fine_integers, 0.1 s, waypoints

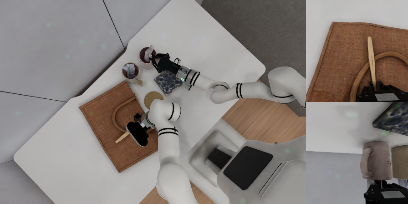R 544 -98 108, 95 22 -23, -23 97 -5, 12. L 388 163 45, 13 36 -92, 99 -12 9, 17. Camera 369 82 916, 5 -5 -100, -73 -69 0
54386,-9823,10776,-2473,17862,1225,1155,38750,16286,4477,-21651,-19473,-5050,1728

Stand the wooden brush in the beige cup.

54336,-9512,10914,-2527,17826,1251,0,38659,16027,4515,-21718,-19400,-5150,1862
